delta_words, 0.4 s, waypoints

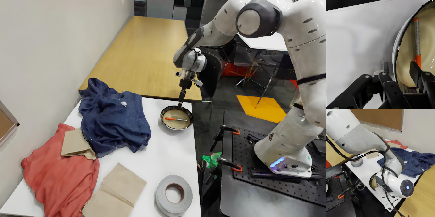R 166 663 760, -13 88 -46, -25 -48 -84, 37. Camera 734, 6 68 73, 100 -9 0

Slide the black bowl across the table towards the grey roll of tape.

R left 2 down 21 near 5 tipaway 2 open 1
